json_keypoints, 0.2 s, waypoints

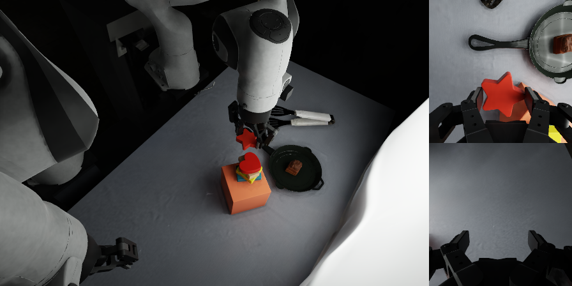R 413 -292 230, 1 -1 -100, -51 -86 0, 82. L 395 143 126, 1 1 -100, 100 3 1, 56. Camera 585 -200 701, -36 39 -84, 73 68 0
{"right": {"points": [411.7, -291.6, 349.6, 438.3, -248.3, 229.5, 386.7, -336.2, 229.6]}, "left": {"points": [393.9, 142.6, 246.2, 432.9, 144.3, 126.5, 357.0, 142.1, 125.8]}}

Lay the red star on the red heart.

{"right": {"points": [411.8, -291.4, 349.6, 438.4, -248.1, 229.5, 386.7, -336.2, 229.7]}, "left": {"points": [397.4, 138.3, 278.1, 416.0, 138.1, 158.2, 380.3, 139.8, 158.0]}}
